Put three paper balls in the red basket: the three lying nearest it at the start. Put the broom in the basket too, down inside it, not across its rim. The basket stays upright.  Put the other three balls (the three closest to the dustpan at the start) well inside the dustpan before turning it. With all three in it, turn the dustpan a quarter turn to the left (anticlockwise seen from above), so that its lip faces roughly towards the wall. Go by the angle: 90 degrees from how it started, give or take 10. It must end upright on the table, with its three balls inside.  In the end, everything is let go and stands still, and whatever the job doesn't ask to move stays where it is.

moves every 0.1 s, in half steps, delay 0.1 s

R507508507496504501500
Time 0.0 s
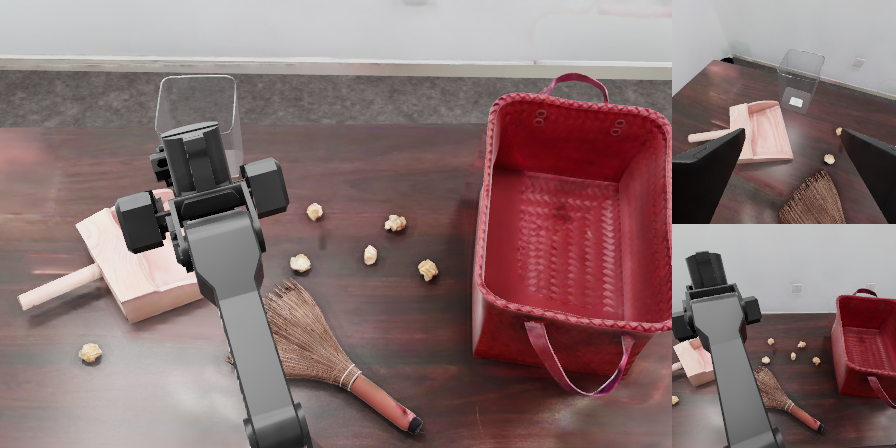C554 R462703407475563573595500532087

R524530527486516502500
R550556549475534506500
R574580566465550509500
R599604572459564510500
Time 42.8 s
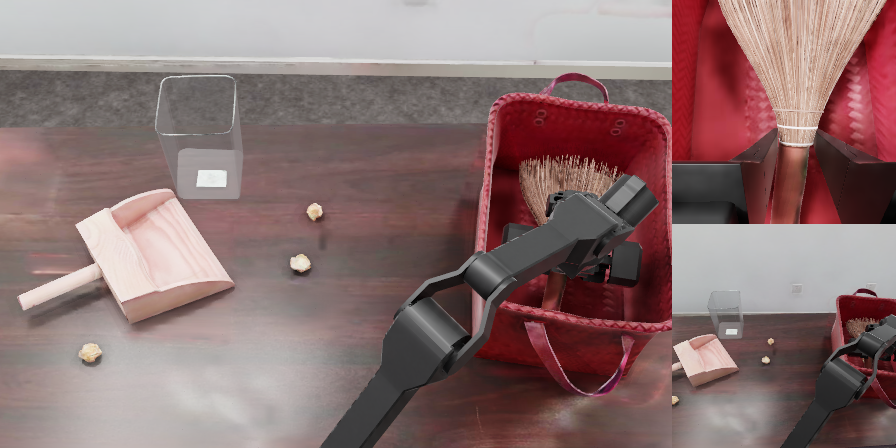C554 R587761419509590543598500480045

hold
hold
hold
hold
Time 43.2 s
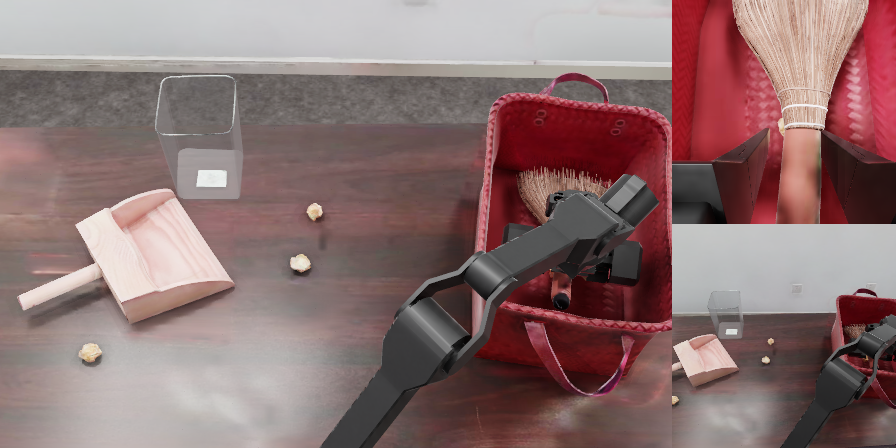C554 R587761419509590544598500480043

hold
R500480498
R498458500
R498426500503500495509
R498406500507502495509
R492398501506494489500
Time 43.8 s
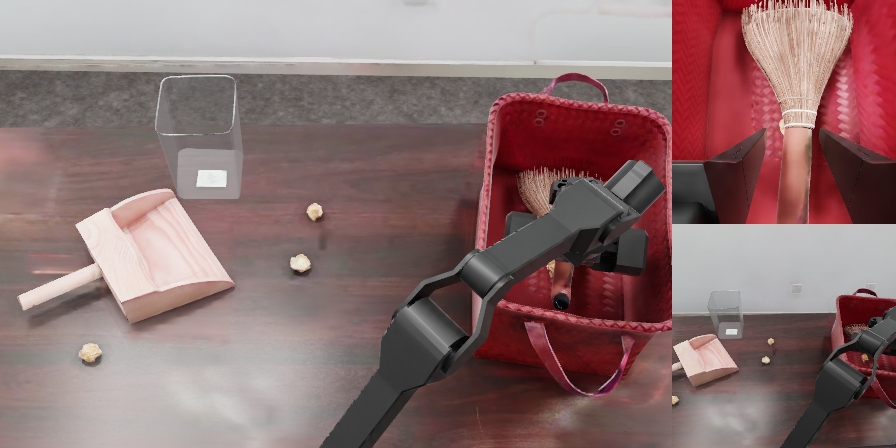C554 R587751419510589545598499480050

R484402502506484485500
R467414507503476481500
R455422511501474480500
R448430516501474480500
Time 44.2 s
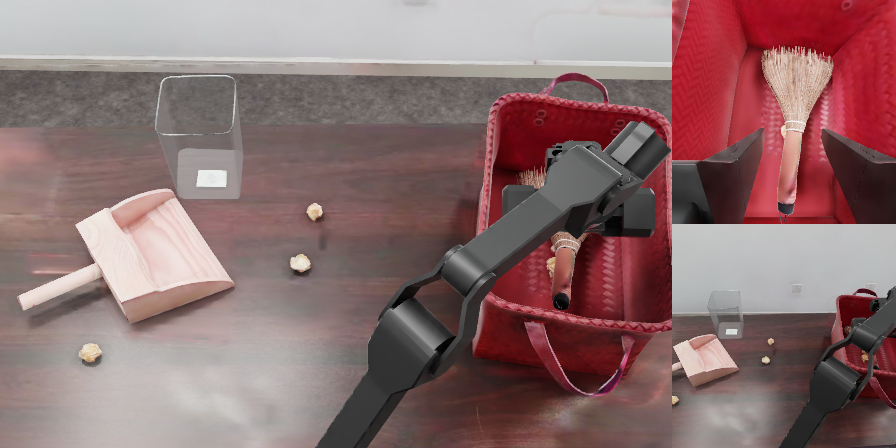C554 R582732420513586549599490491052

R445436514501474480500
R440436515501474480500
R434436518499474480500
R443450514500482486500
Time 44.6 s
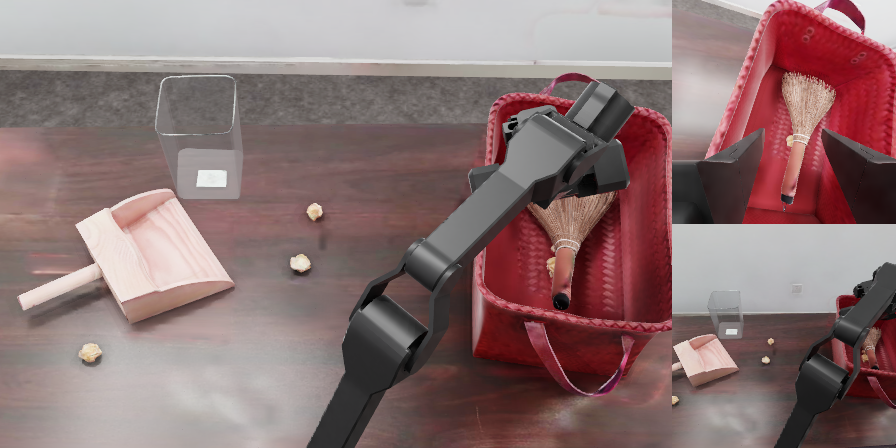C554 R571719424516584552597476509052

R455460513501488490500
R480480505501496496500
R494494501
hold
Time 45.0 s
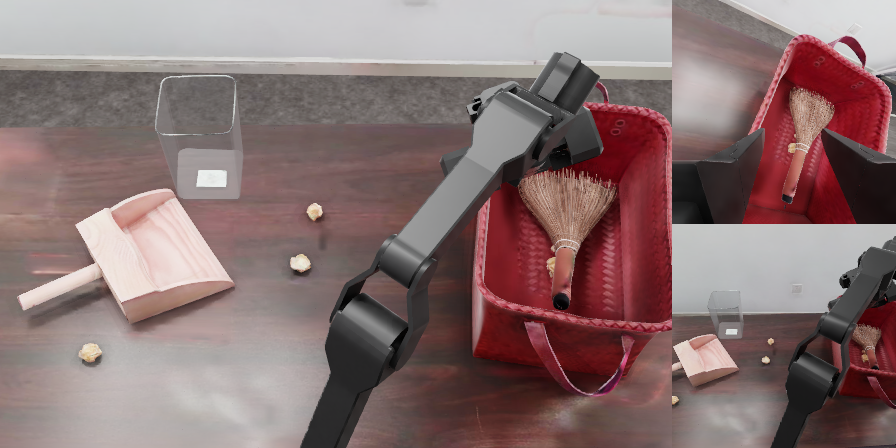C554 R564712426517583554594470517052

hold
hold
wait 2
R487510510498500502500
R453536537493498509500
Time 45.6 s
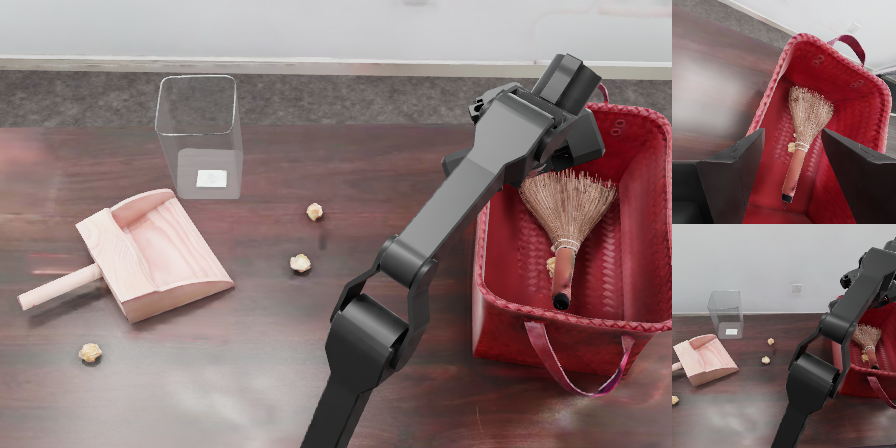C554 R563713426516583554594471516052

R405576568486496518500
R359612587481496525500
R322634584475494526500
R300640568473496522500
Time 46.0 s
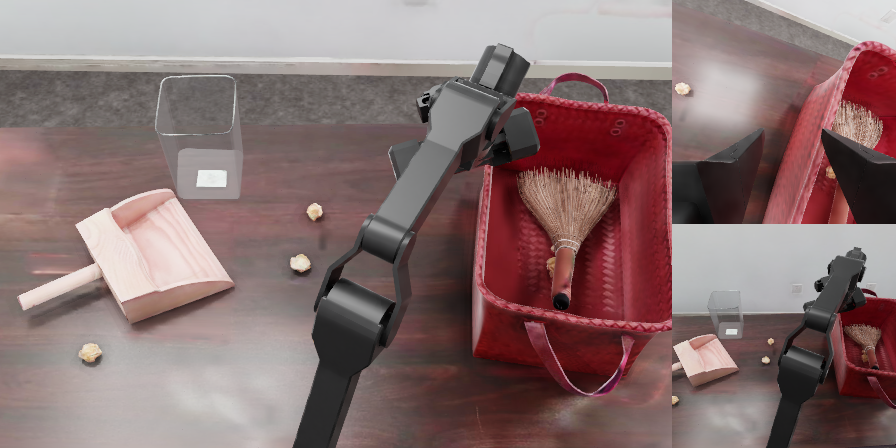C554 R542729439505589546596484521052

R298636542470496516500
R316620517473498510500
R356594499479498507500
R414558492486500502500
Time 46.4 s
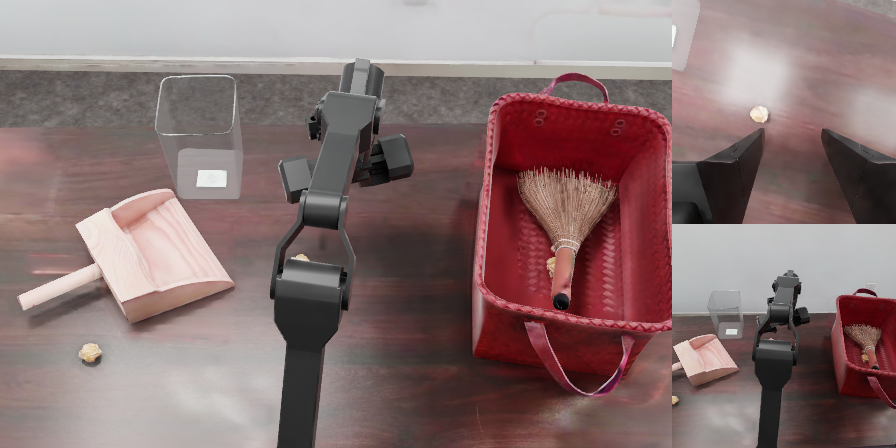C554 R504754446494596528597499525052

R467524495494500501500
R496506499
hold
hold
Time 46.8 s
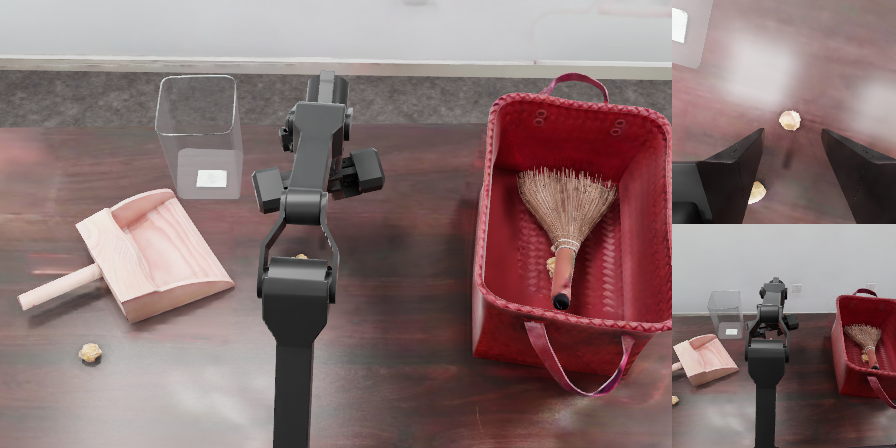C554 R497759446493597524597500524052

hold
hold
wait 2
R500508502
R499518504
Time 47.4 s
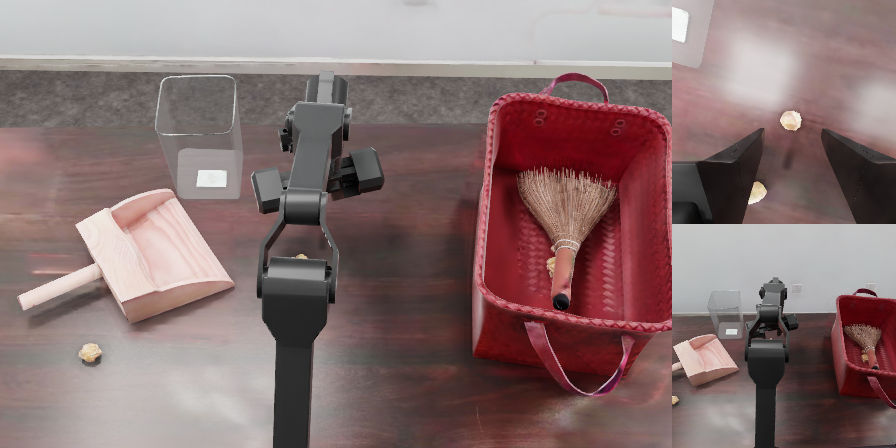C554 R496760446493597524597500525052

R497522507
R499526506
R499524504
R499522504
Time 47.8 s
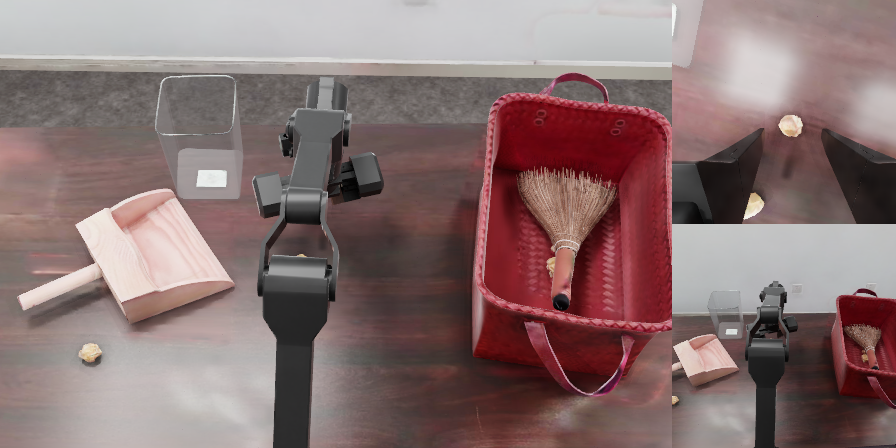C554 R496764447493597524597500525052

R497522507
R497524507
R497518507
R499514504
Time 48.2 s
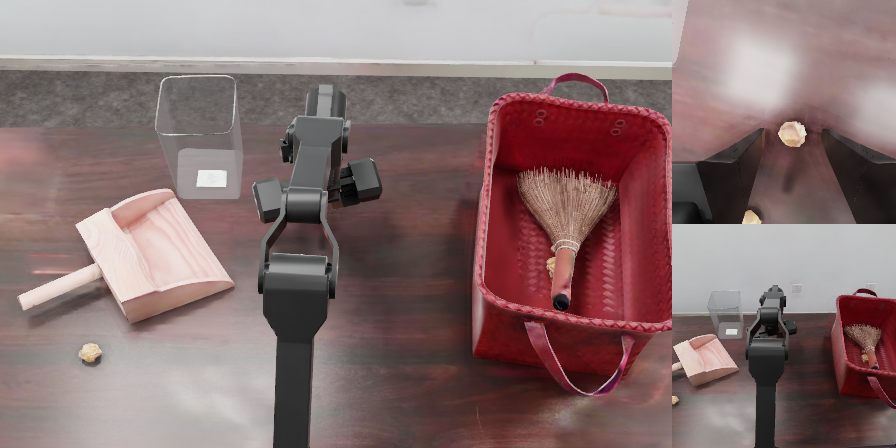C554 R496769448493597524597500525052

R498506502498500500460
R500504500498500500460
R500500502500500500463
R500500502500500500484
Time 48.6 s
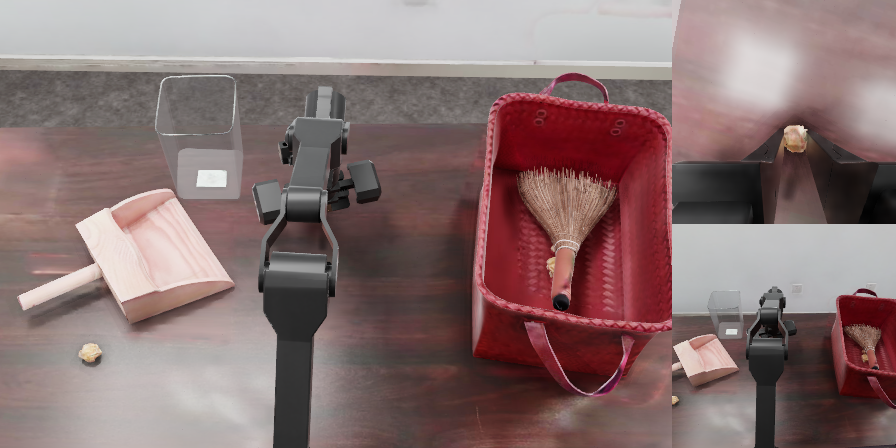C554 R496769448493597524597501525016

R498500500500500500486
R500500500500500500486
R498500500500500500486
R500476498
R497456496500498502490
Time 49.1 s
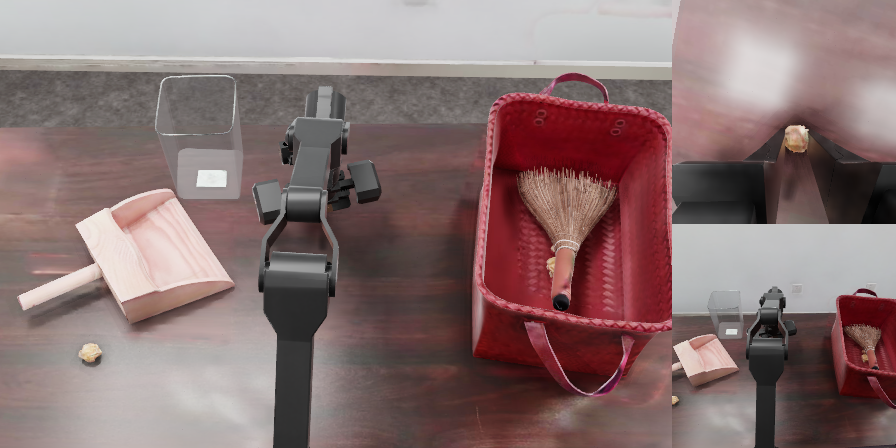C554 R496769448493597523597501525015

R484432476501492508490
R474422457500488512490
R463426441500484514490
R460432435500484512490
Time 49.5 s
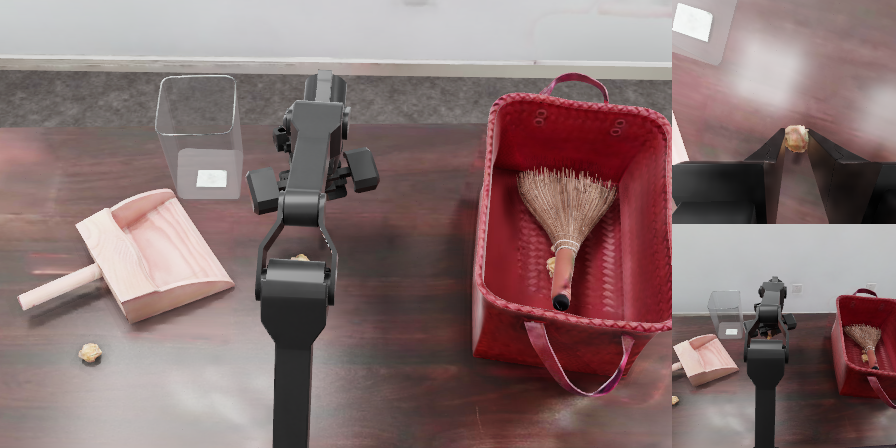C554 R493756442487596523595506530015

R458436431502484512490
R455438430502486512490
R465454442501490510490
R476466457501494506490
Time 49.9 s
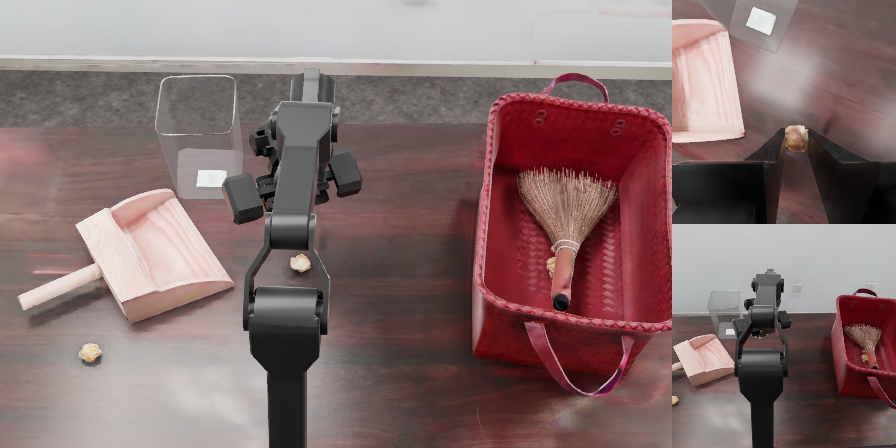C554 R483742428476594522591514540015

R487484478
R497496490
hold
hold
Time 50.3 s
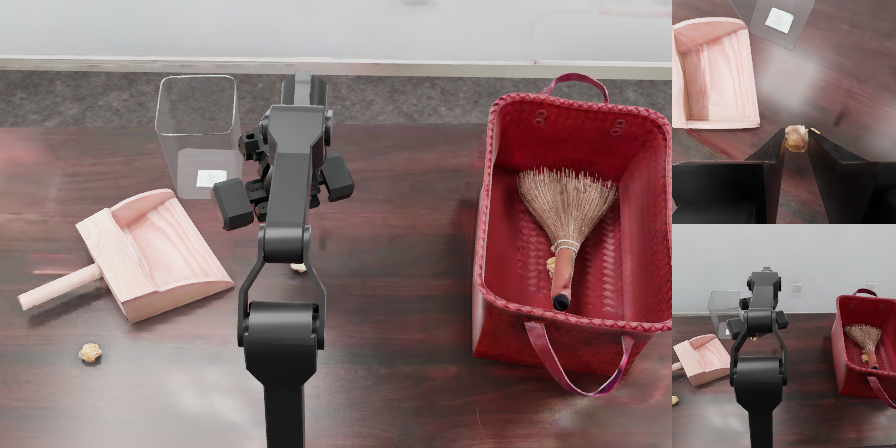C554 R482740425475594522590515541015

hold
hold
R475510510501496504490
R415534528504490512490
R346560541507482519490
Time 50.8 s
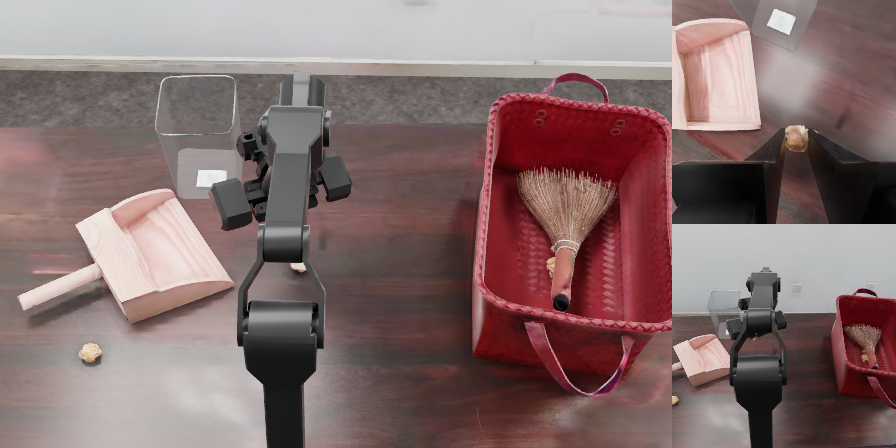C554 R476742428471593523588517544015

R302576529505478523490
R311574507501478524490
R368548495500484516490
R445520496499492508490
